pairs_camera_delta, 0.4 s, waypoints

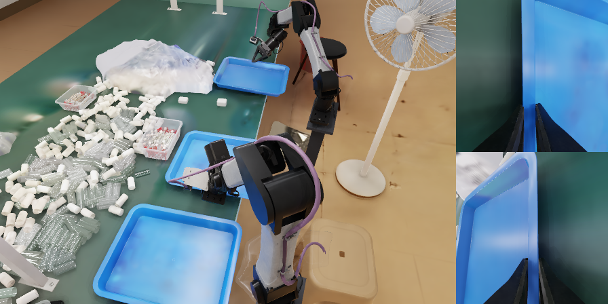R 132 -461 1459, -72 66 20, 17 -11 98, 10. L -58 114 891, -32 26 91, 21 -92 33, 11. Camera 750, 0 -70 -71

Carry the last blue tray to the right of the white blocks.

R: position x=+5 y=+10 z=-1 rotation rx=-1.5 ry=+0.8 rz=-1.4 grip=-10 | L: position x=-1 y=+3 z=+1 rotation rx=-0.4 ry=-0.3 rz=+0.0 grip=-11
